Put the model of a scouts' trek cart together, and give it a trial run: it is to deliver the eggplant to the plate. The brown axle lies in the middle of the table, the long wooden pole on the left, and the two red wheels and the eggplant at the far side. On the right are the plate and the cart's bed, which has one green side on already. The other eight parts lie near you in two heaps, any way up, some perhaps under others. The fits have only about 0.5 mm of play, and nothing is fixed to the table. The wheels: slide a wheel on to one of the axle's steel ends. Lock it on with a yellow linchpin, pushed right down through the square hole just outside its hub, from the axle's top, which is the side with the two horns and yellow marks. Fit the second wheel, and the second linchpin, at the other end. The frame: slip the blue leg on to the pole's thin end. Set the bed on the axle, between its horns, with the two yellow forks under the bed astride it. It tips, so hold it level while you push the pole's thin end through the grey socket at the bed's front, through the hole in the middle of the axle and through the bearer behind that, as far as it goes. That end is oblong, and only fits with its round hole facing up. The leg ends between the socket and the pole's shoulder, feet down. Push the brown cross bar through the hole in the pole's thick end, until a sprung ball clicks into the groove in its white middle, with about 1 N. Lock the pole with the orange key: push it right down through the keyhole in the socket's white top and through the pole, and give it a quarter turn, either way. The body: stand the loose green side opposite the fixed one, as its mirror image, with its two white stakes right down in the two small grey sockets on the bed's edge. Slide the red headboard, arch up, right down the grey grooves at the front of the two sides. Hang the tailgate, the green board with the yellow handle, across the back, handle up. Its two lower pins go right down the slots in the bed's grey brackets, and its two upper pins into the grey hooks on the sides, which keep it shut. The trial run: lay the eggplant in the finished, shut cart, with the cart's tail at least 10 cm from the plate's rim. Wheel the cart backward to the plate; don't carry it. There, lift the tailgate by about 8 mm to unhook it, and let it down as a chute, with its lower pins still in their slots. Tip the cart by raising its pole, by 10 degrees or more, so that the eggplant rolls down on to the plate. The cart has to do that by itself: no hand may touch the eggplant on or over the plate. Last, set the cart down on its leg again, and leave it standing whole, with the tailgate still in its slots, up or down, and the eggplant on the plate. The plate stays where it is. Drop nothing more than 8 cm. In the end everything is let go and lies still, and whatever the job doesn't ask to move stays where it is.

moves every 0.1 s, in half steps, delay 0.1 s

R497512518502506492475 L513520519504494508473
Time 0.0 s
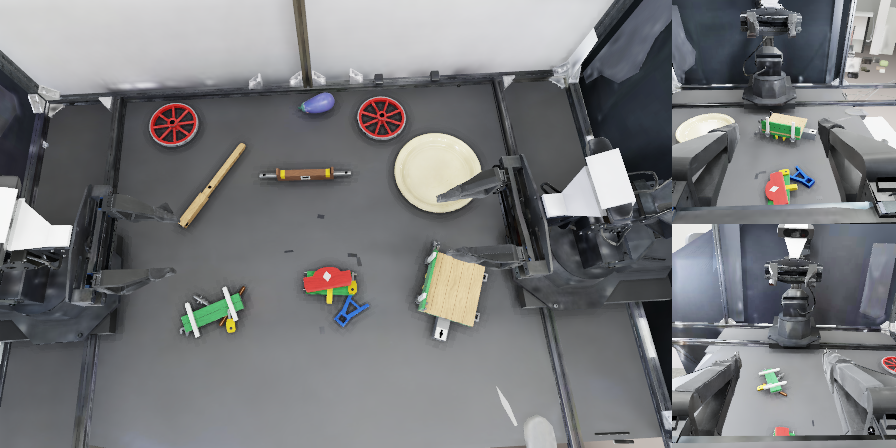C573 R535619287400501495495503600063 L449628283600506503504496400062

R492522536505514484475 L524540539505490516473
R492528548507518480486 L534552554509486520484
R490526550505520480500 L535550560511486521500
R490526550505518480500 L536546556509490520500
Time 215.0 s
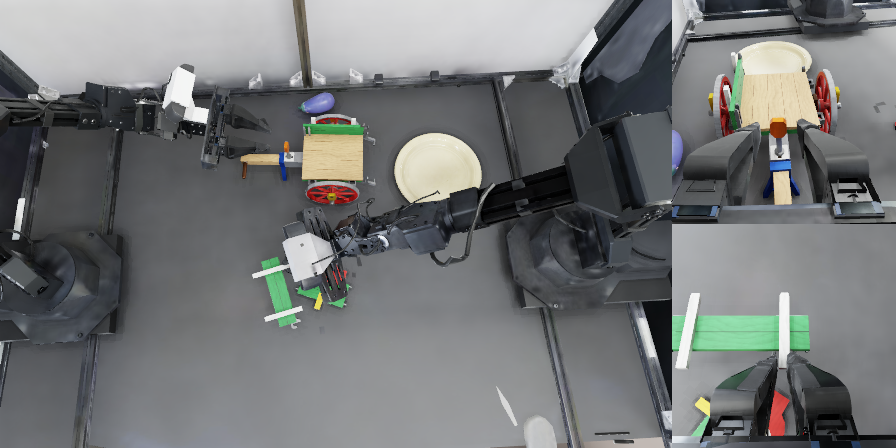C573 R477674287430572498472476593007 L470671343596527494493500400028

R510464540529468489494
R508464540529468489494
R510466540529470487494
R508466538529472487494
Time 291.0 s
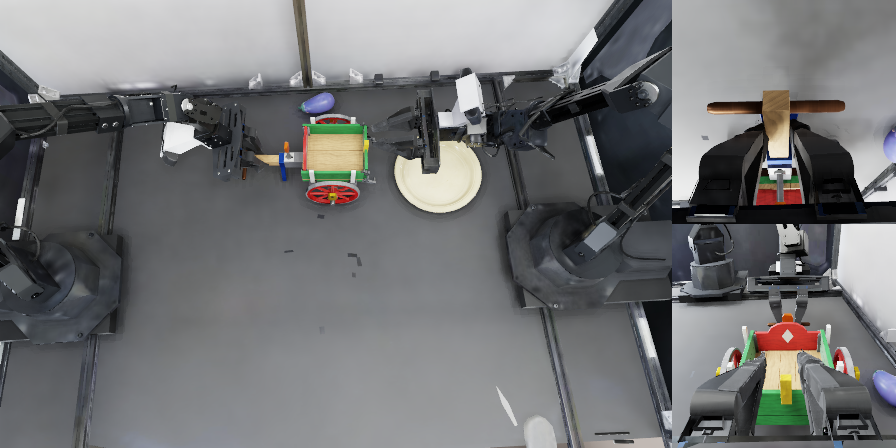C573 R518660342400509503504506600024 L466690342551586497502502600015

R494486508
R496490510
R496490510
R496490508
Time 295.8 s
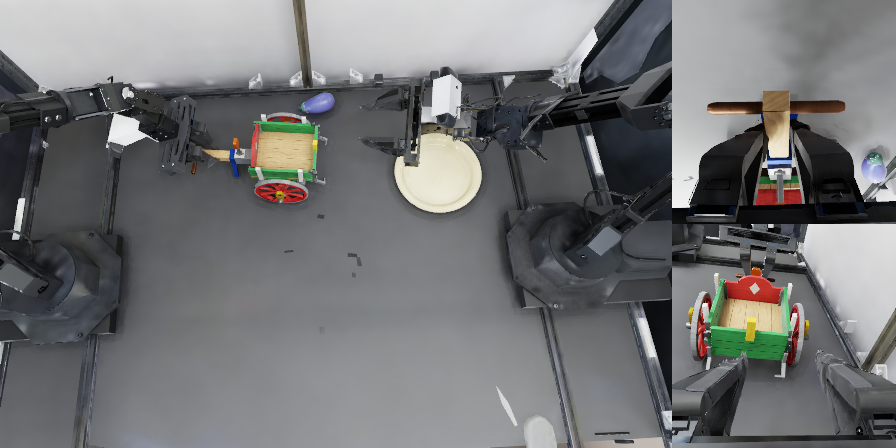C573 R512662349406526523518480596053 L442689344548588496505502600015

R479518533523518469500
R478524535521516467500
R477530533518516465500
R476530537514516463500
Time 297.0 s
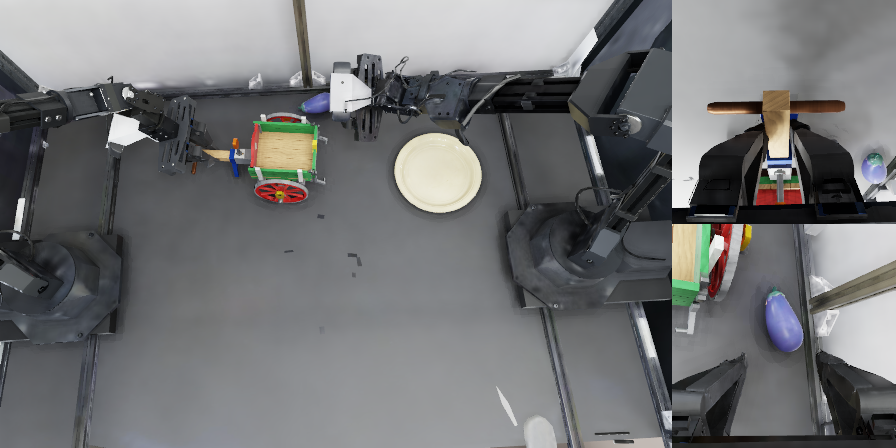C573 R499678369449571548509449585053 L442689344548588496505502600015

R479512523485504481500
R481510523487500483500
R483508525487500483500
R489506524489502487500
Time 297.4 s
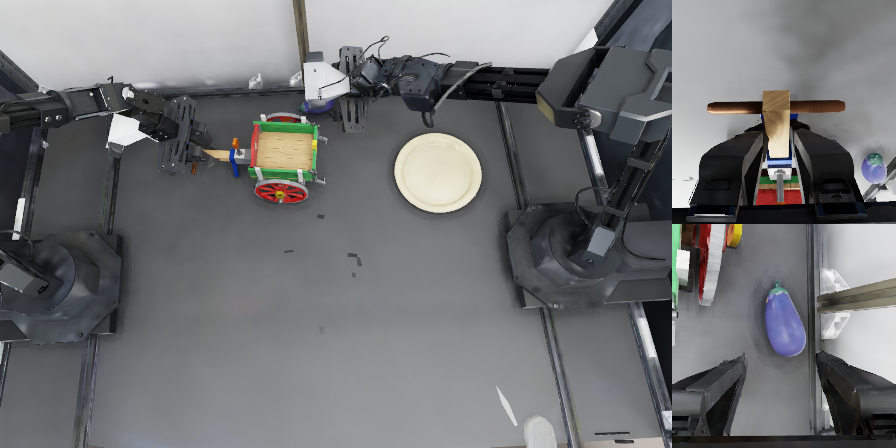C573 R495683373461583541501456590053 L442689344548588496505502600015

R491504522492502494500
R491502520496500496500
R491504520
R491502518498500498500
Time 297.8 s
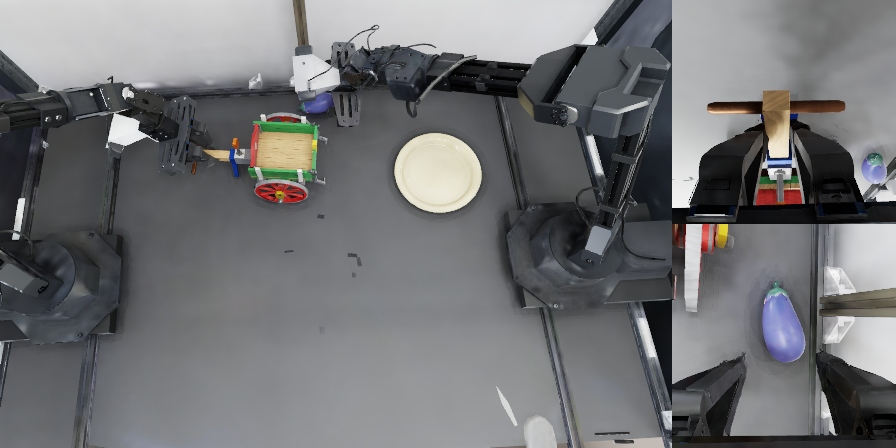C573 R493685376465586538500460592053 L442689344548588496505502600015

R491500518498500500500
R493502516
R495496514
R498492510
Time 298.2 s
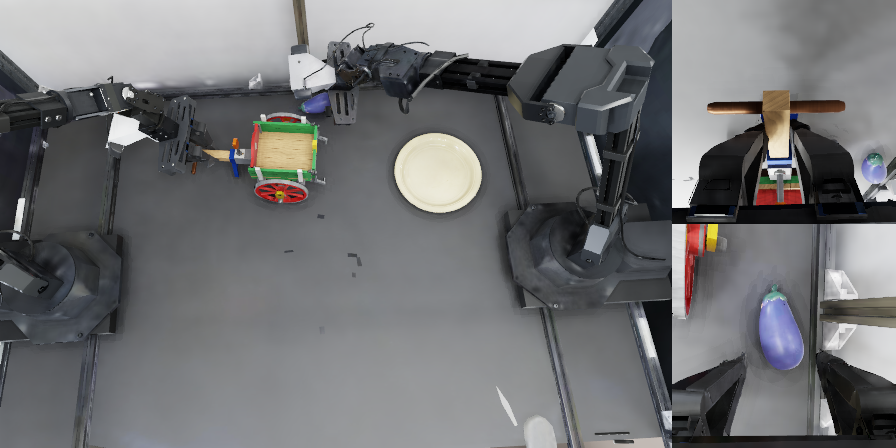C573 R492687377466587536499462592053 L442689344548588496505502600015

R500490508
R500488508
R500488508
R498488508
R498490506
R500494504
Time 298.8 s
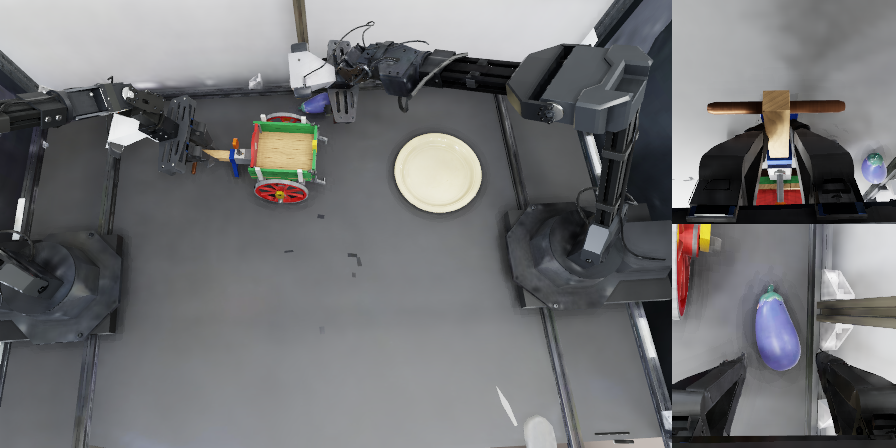C573 R492687378465587536500461592053 L442689344548588496505502600015

R500494502
R500496500
R498494500
R500496502
R498496500
R498496500
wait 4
R496516504498502500500
R492528506
R494532506
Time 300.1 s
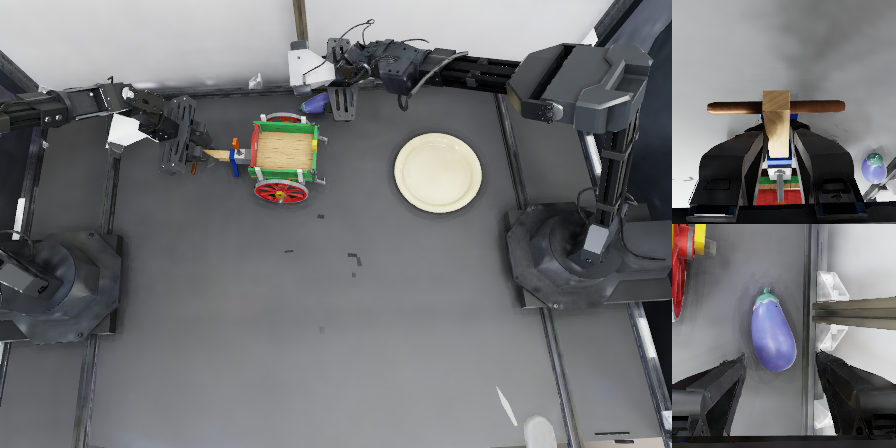C573 R492686379465586537500461592053 L442689344548588496505502600015

R496540506498504498500
R496538506
R496540502
R496534502
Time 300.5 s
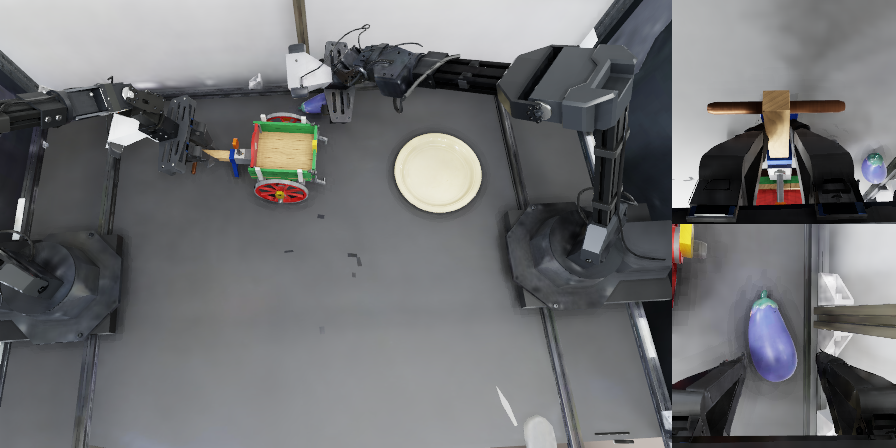C573 R490691380465586537501461592053 L442689344548588496505502600015

R496532502
R496532502
R496532502
R498528500
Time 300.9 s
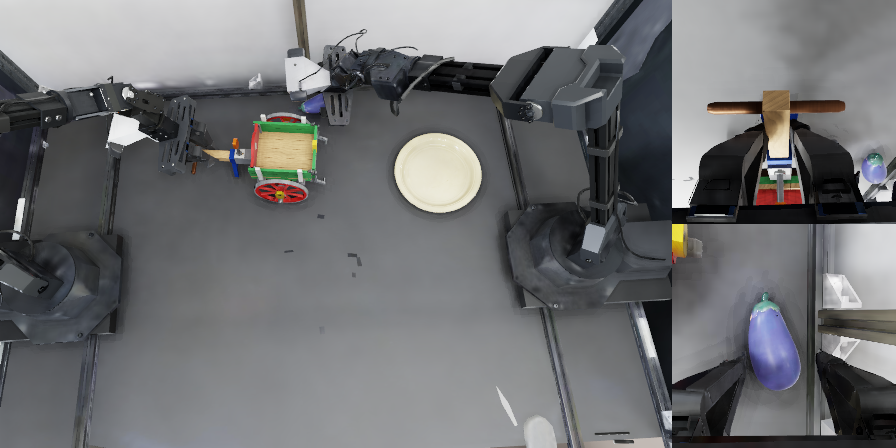C573 R490694381465586537501461592053 L442689344548588496505502600015

R500524498
R500520496
R502518498
R502518498
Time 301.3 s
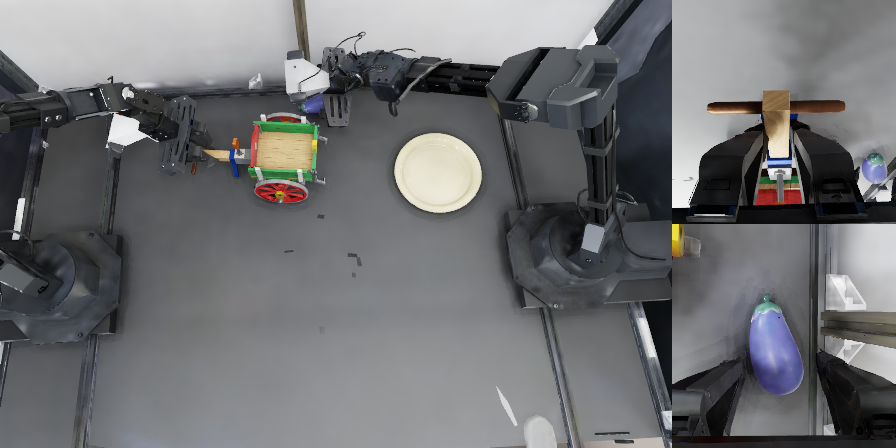C573 R489695381465586537501461592053 L442689344548588496505502600015

R500512498
R500506498
R500502500
hold
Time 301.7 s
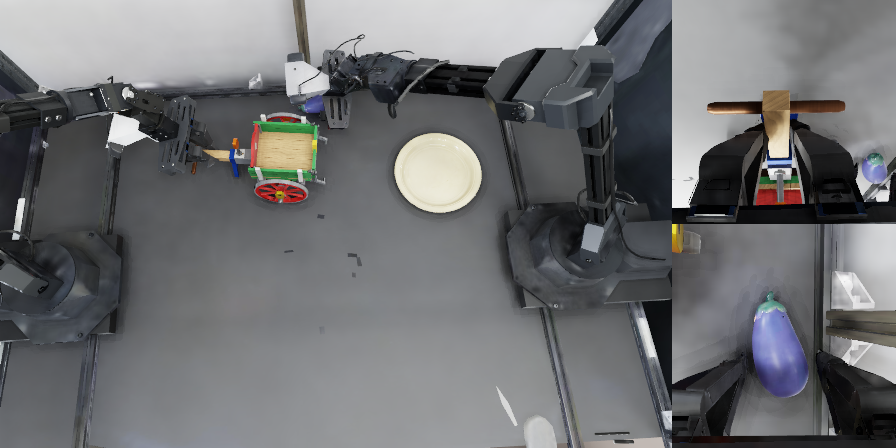C573 R490696381466587537501462592053 L442689344548588496505502600015

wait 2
R500498500500502500460
R500500498500502500460
R500502498500500498460
R500500500500500498464
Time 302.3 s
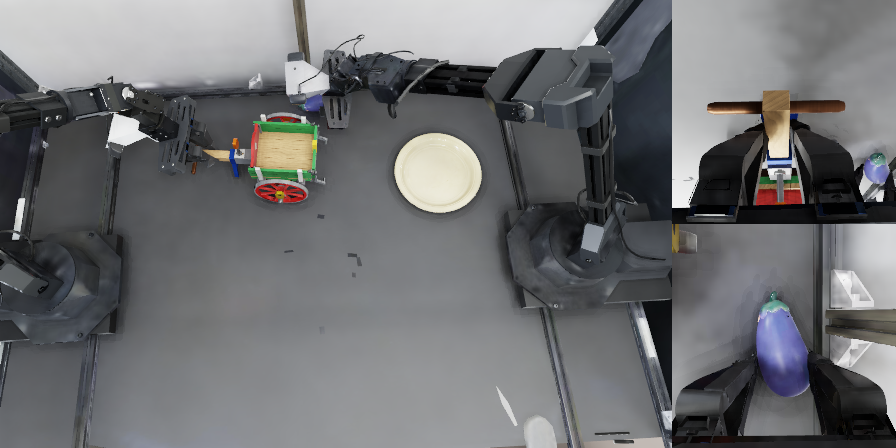C573 R490697381466587537502462592036 L442689344548588496505502600015

R500502498498500500464
R498500498498500500464
hold
hold
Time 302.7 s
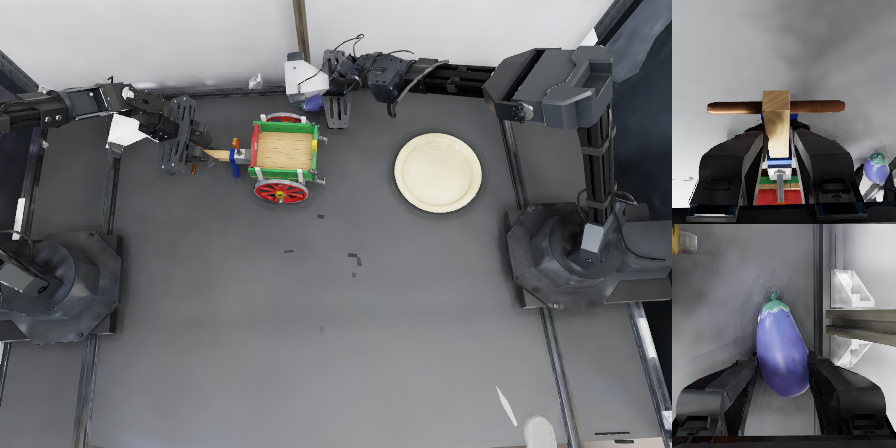C573 R490697381467587536503462593036 L442689344548588496505502600015

hold
hold
hold
hold
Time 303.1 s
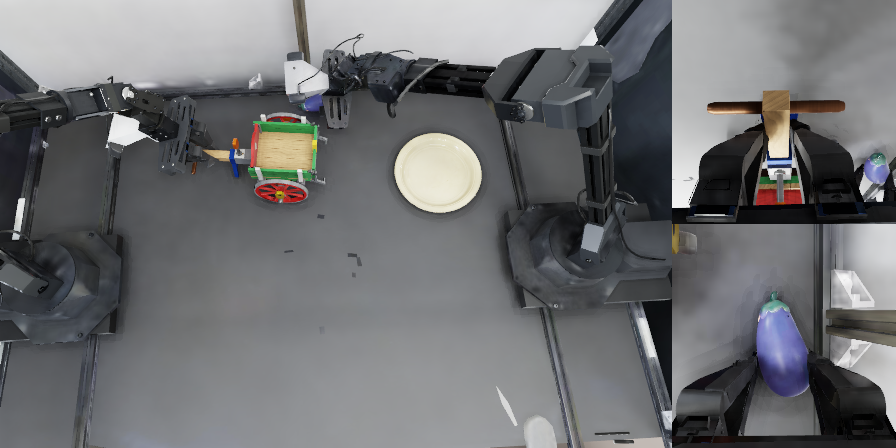C573 R490697381467587536502462593036 L442689344548588496505502600015

hold
R508470492
R515438485500498500490
R507402476500486498490
R495382470500474496490
R486390461498466494490
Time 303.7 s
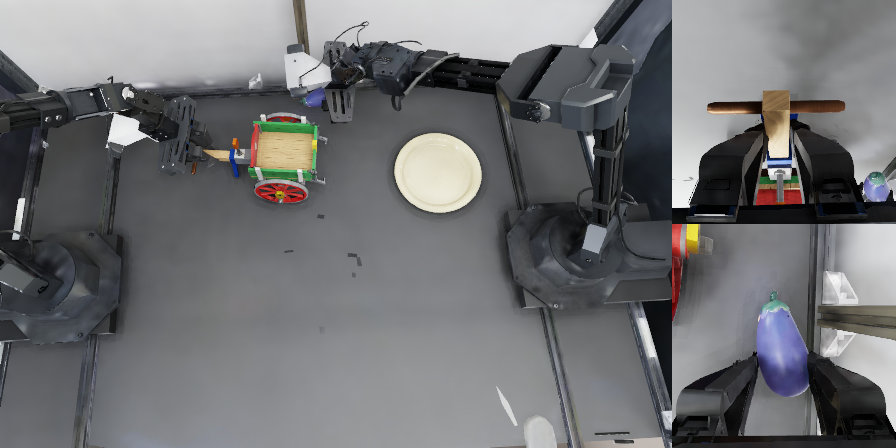C573 R491688379467588534496463593036 L442689344548588496505502600015

R478398457496462494490
R476412451496460492490
R478422453496458492490
R478438453494458492490
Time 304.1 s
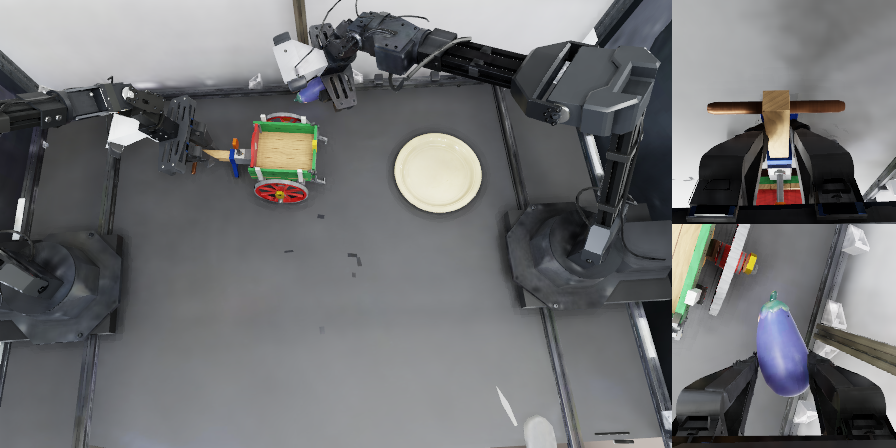C573 R488674371466591524471466589036 L442689344548588496505502600015

R480452453492458490490
R478462451493458488490
R478470451493458488490
R478472449495458488490
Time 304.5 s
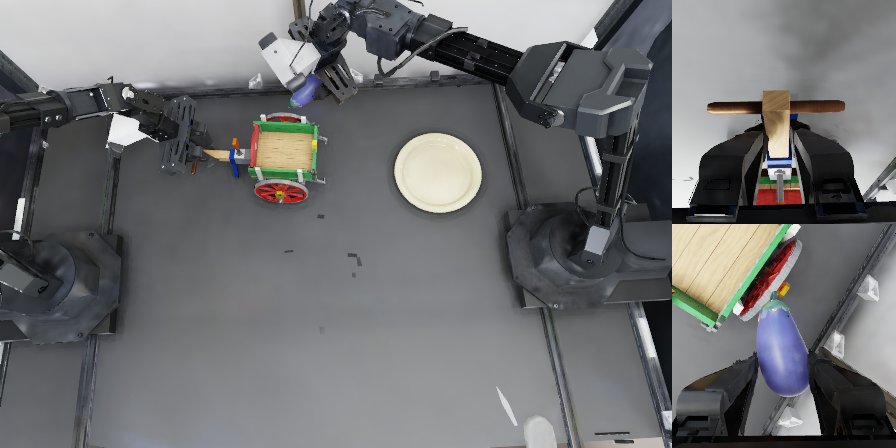C573 R485665364468594512447471580036 L442689344548588496505502600015

R478472449494458490490
R478476451495456488490
R480478451493456488490
R480478451494458490490
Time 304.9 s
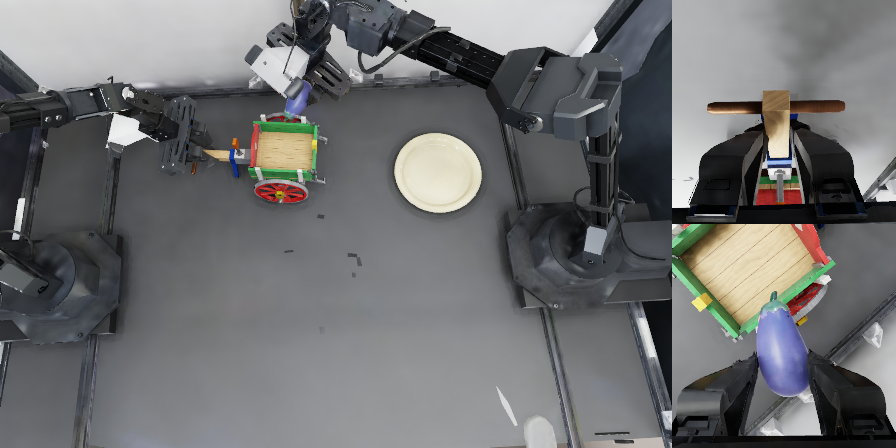C573 R482661356473596502426478563036 L442689344548588496505502600015

R482474449496458492490
R480480447496456492490
R482488449496456492490
R482514455496460492490
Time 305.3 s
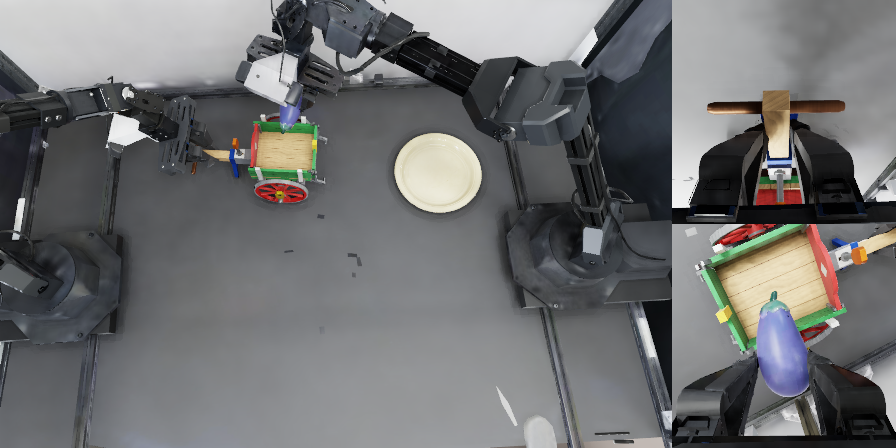C573 R480658348479598493411483542036 L442689344548588496505502600015

R486536459496466492490
R489532473496478494490
R495532484496490496490
R498532492498496496490
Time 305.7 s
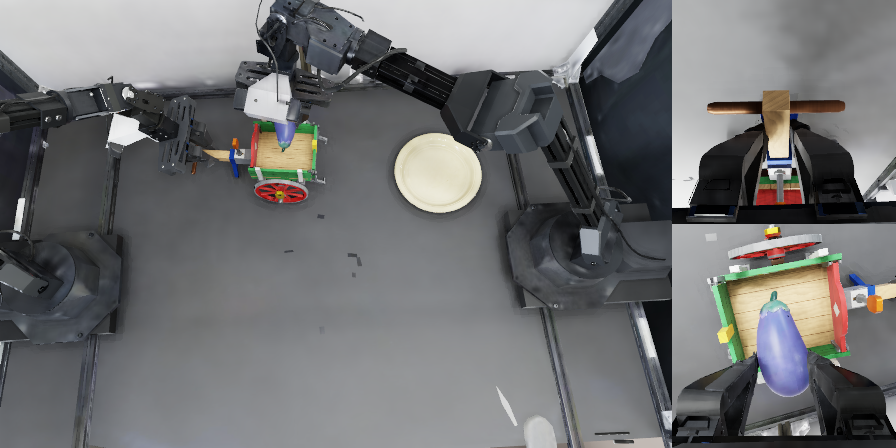C573 R478663342485598489404488526036 L442689344548588496505502600015

R500534494
R504534492496498494490
R504530490496498496490
R504528490
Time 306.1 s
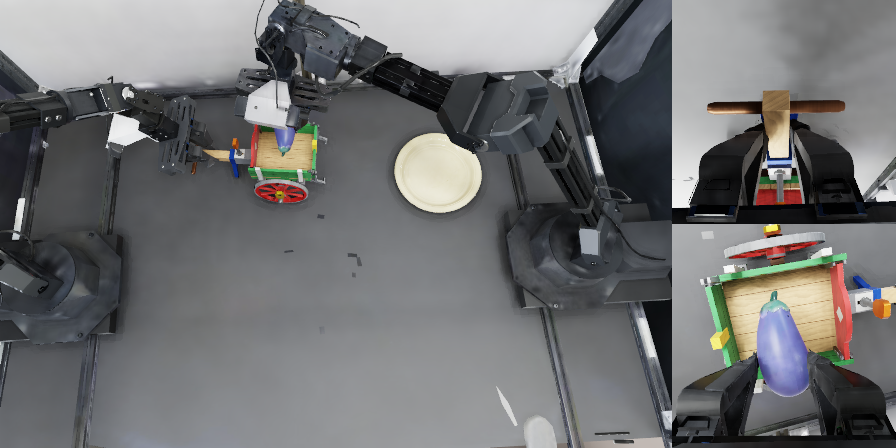C573 R478667343486598488404489525036 L442689344548588496505502600015

R502524492
R502522492496500496490
R504522492
R504520492
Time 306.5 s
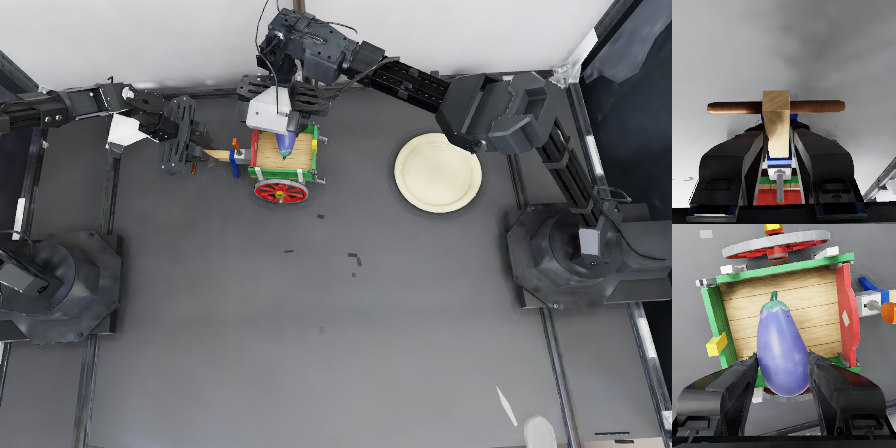C573 R478670342486598488404490525036 L442689344548588496505502600015

R504512492
R504510492
R504506494
R504506492
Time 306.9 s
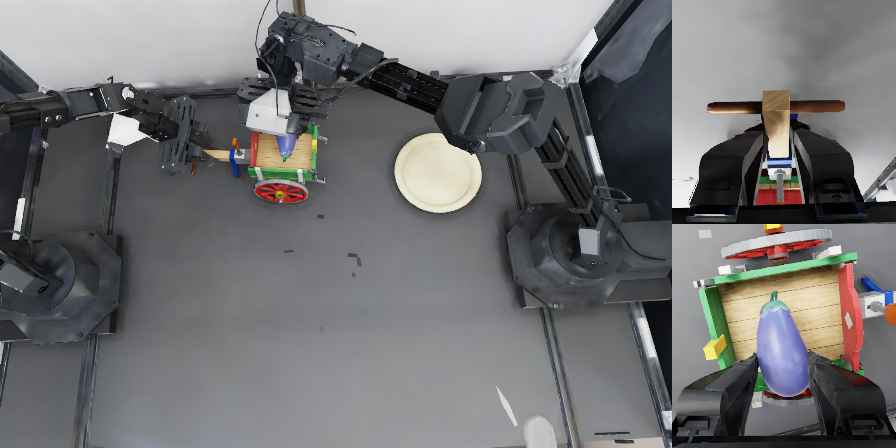C573 R478672342487598487404490525036 L442689344548588496505502600015

R504504492
R504504494
R502502494
R500498496
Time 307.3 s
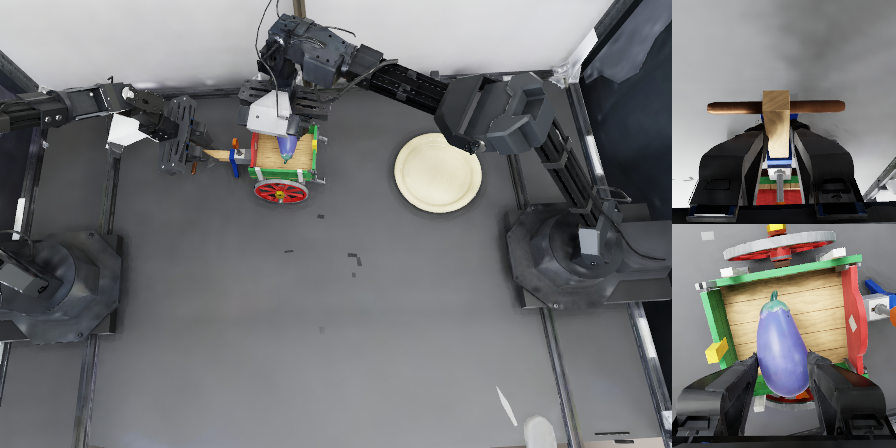C573 R478673342488598486404491525036 L442689344548588496505502600015

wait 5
R500504500500498498490
R500510498
R500510500
R498516502
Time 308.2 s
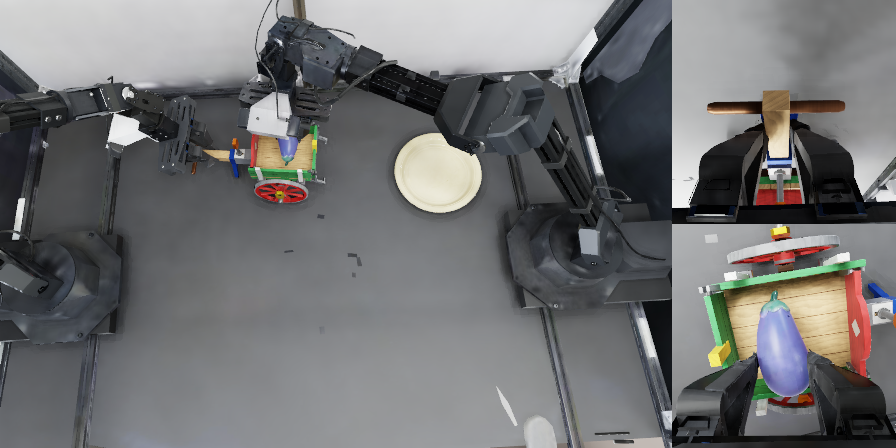C573 R478673341488598486403492524036 L442689344548588496505502600015

R500520502
R500520502
R500520500
R500522502
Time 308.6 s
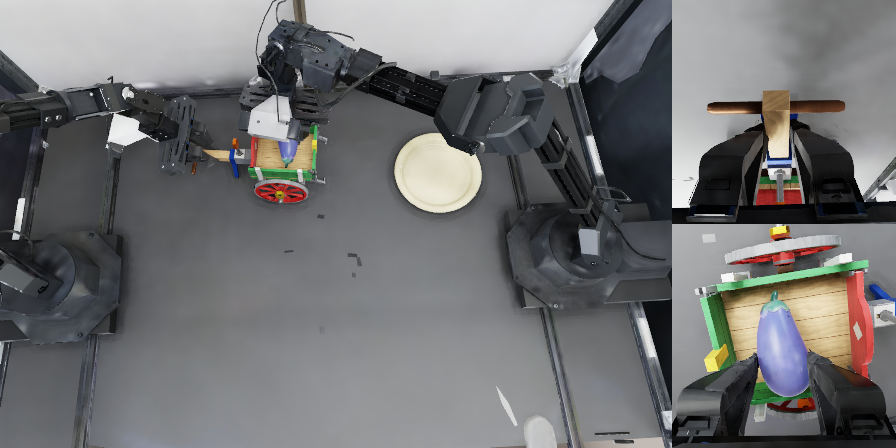C573 R478675341488598486403492524036 L442689344548588496505502600015

R500522502
R500522502
R500524500
R502522504
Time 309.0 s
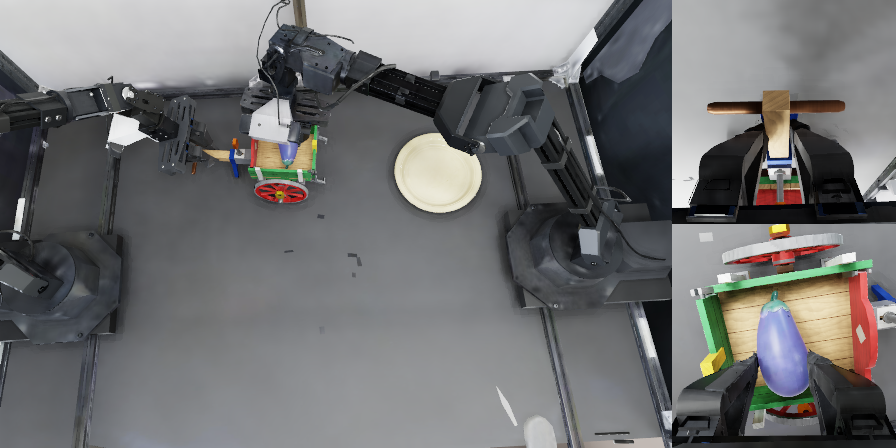C573 R478677341488598486403491524036 L442689344548588496505502600015

R502518502
R502514502
R502510502
R500510502
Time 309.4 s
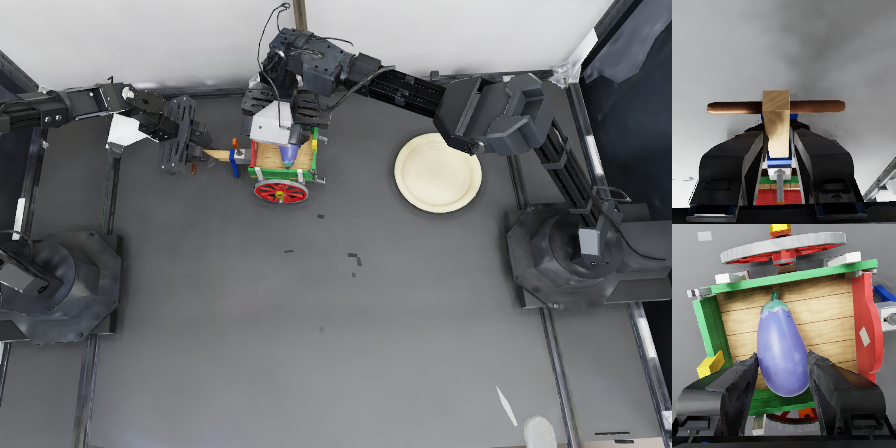C573 R478678341488598486403492524036 L442689344548588496505502600015

R500510502
R500508502
R500506502
R500500500
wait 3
R498500500500500500514
R498502500500500500514
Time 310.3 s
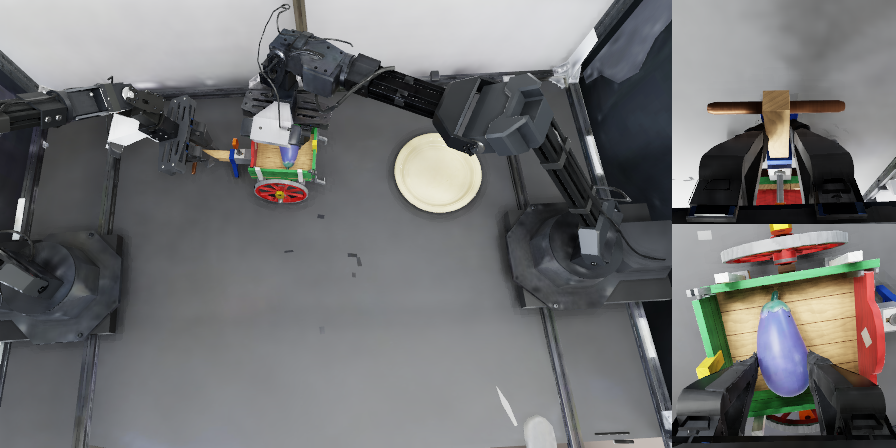C573 R478679341488598486403492524036 L442689344548588496505502600015

R500502502500500500512
R498490500
R498490500
R498490500
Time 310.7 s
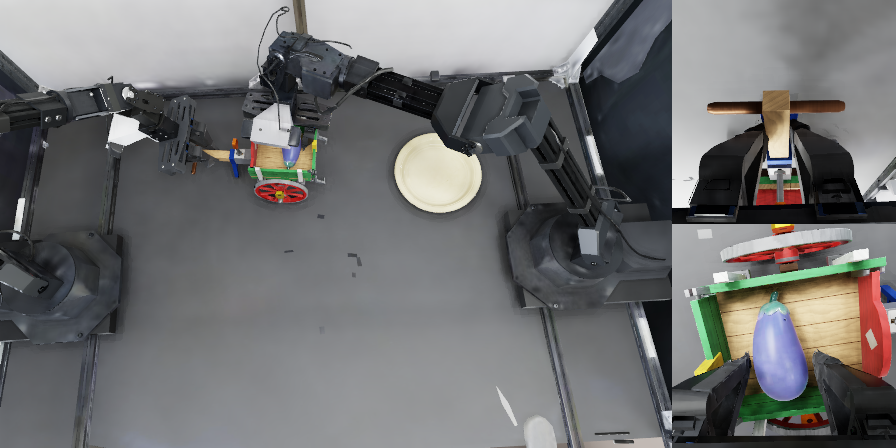C573 R478680341489598486403493524048 L442689344548588496505502600015

R498492500
R498464500
R496432502502500504500
R496418502
R514420499502514502500
R534424498502526500500
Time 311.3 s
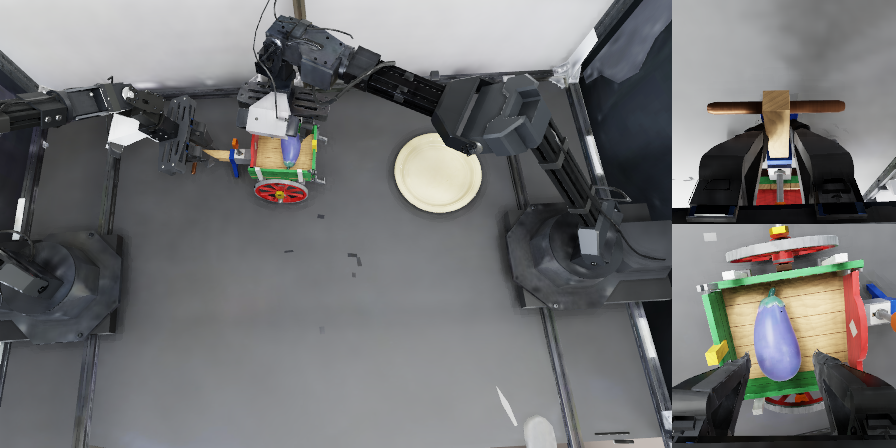C573 R478671341488598486403492524048 L442689344548588496505502600015

R548450498504536496477
R556474500504540494477
R560494503502544492487 L522500501
R562498505502544494500 L544502502
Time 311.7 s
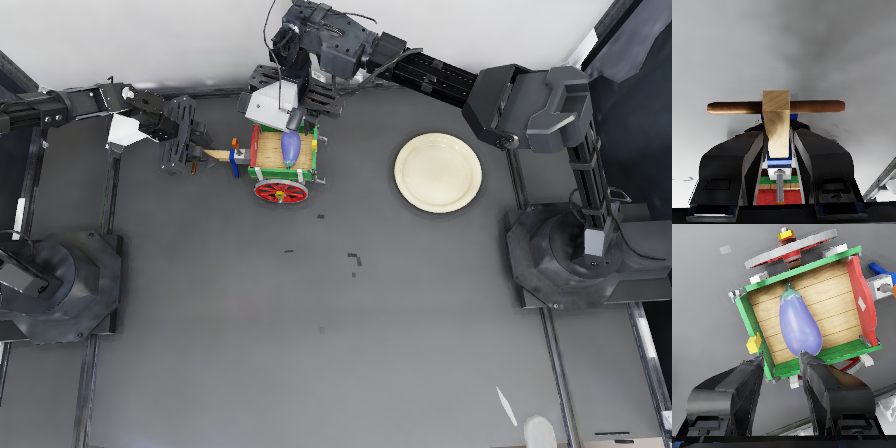C573 R484663340488599491410493543027 L442689344548588496505502600015

R562498507502546494500 L560502503500498500490
R564500511502546494500 L560500501
R564500511502546492500 L558500501502496500490
R564502509502546492500 L556500500
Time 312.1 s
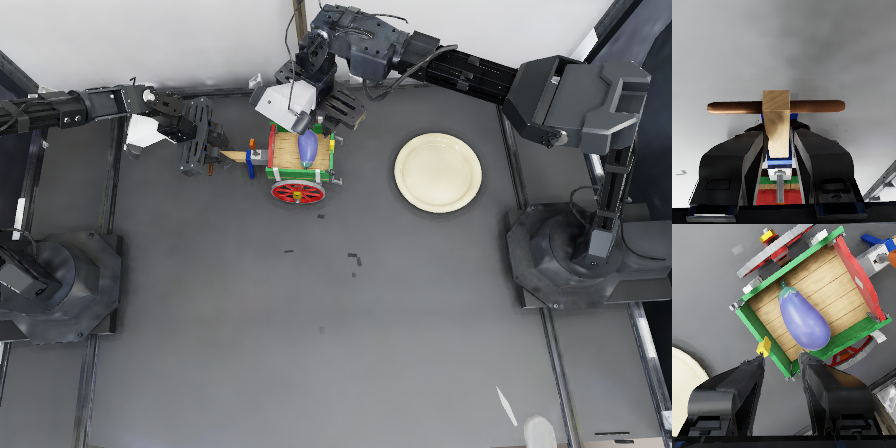C573 R492662339489599495425495565026 L451689343548588496504503600015

R566504509502546492500 L556502498500496500490
R564502509504544492500 L558500499
R564504509502544492500 L560500501502496500490
R564506509502546492500 L558500501
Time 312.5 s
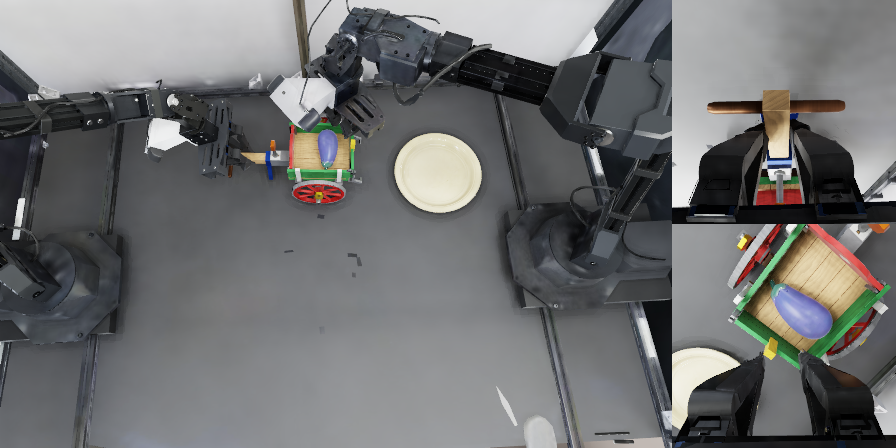C573 R501661340492600500444496583026 L460689342548588496502503600015

R566504509502546492500 L558500503
R566500509504546494500 L556500502
R566496507504546494500 L558500505
R564496507502544494500 L558500505
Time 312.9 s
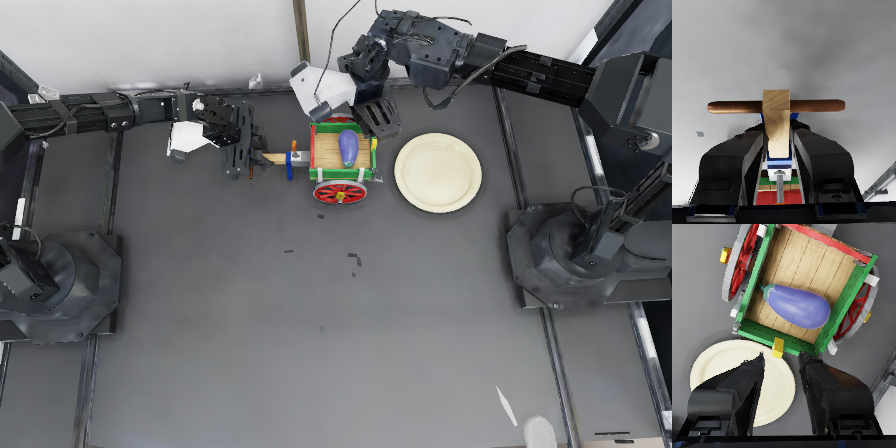C573 R510660341495600504469495595026 L470689342548588497501502600015

R564502507502544494500 L546502502500500496490
R560508509500542492500 L532504501500500494490
R544512508500530492500 L520502501500500494490
R532524507498520492500 L512500501
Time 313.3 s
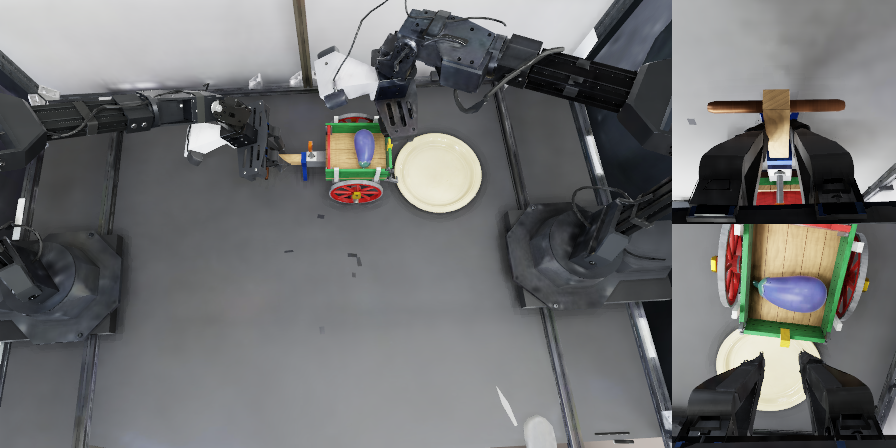C573 R519658342499600506495494600026 L477690342550587497501503600015

R524534507498512492500 L506498502
R520538509498510492500 L506496502
R516534511498510494500 L504498504
R516534509498510494500 L504498502
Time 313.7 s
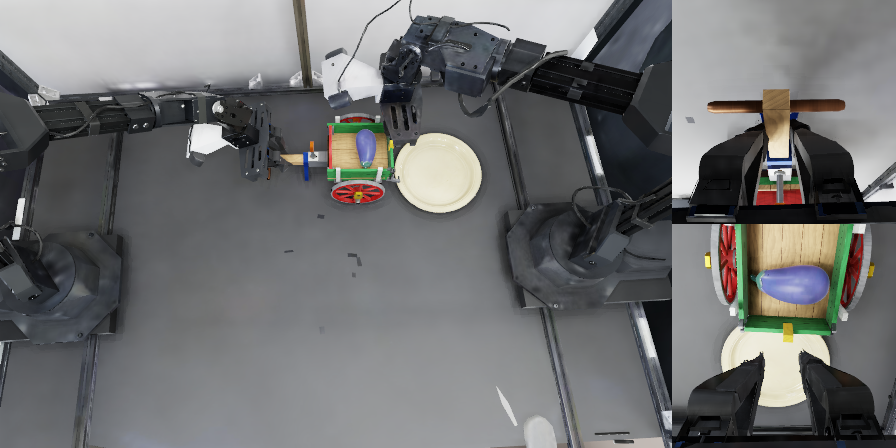C573 R521660341500600506499494600026 L478690342550586497501503600015

R516536509498508492500 L504498502
R516536507498508492500
R514538507496508492500
R514532509496506492500 L502498502
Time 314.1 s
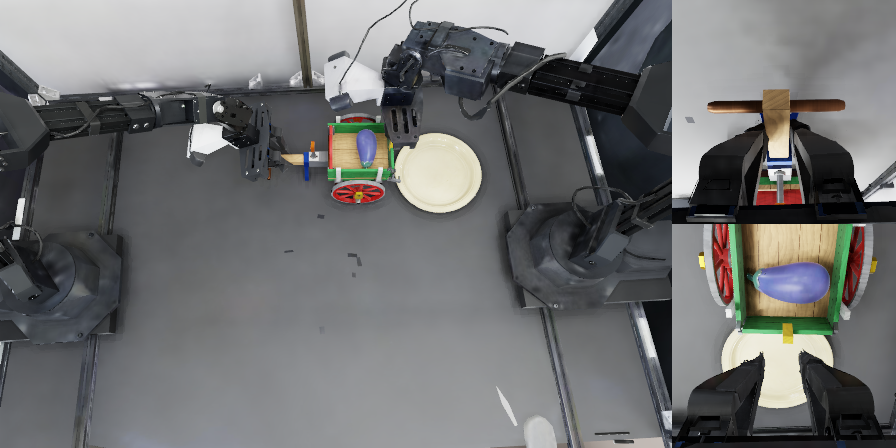C573 R522663342501600506502494600026 L478690342550586497501503600015

R512526509498504494500
R512524509498504494500
R510522508498504494500
R512520509498504494500
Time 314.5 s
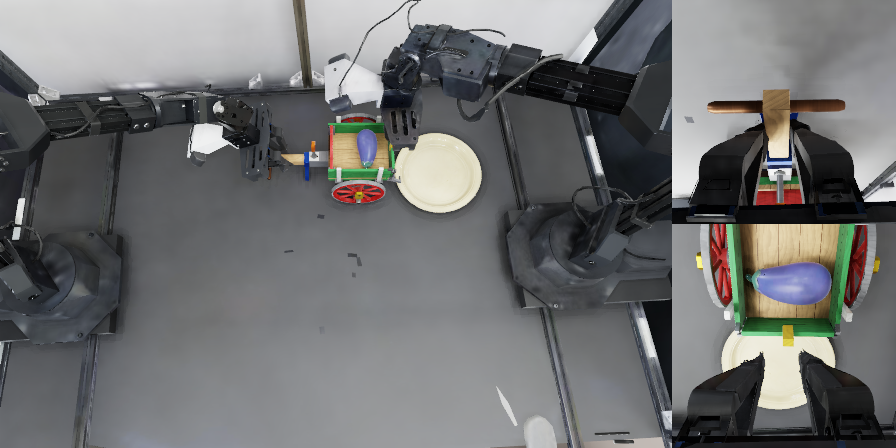C573 R522664342502600505502495600026 L478690342550586497501502600015

R512520509498504494500
R508516506
R504510504
R502506502
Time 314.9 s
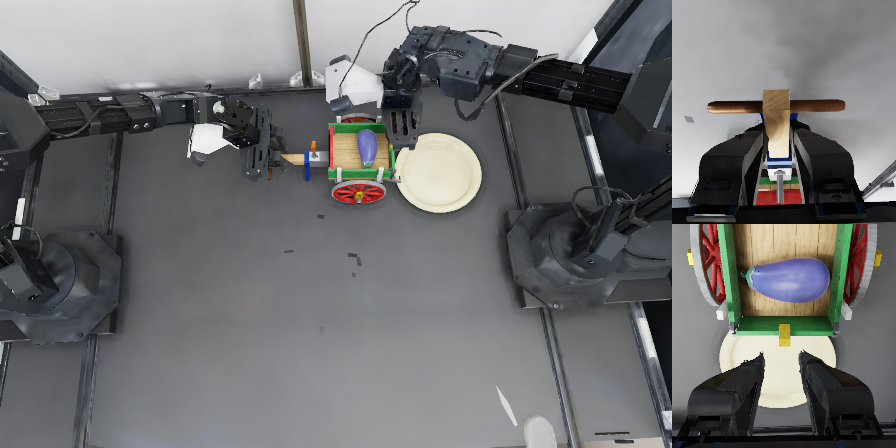C573 R523666343504600505504495600026 L478690342551586497501502600015

hold
hold
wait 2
R500512500500500500495
R500522498500500500495
